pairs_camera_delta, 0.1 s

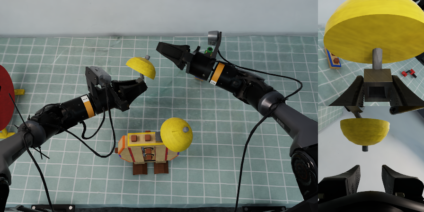R 13 -140 681, -90 -42 14, -17 4 -98, 36. L -52 -52 718, 86 -37 35, 48 39 -78, 22. Camera 852, 0 -40 -92

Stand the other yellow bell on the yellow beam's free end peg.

R: position x=-10 y=+0 z=+2 rotation rx=-0.2 ry=+0.4 rz=+0.1 grip=+1 | L: position x=+2 y=-4 z=-8 rotation rx=+1.0 ry=+1.0 rz=-0.5 grip=-22
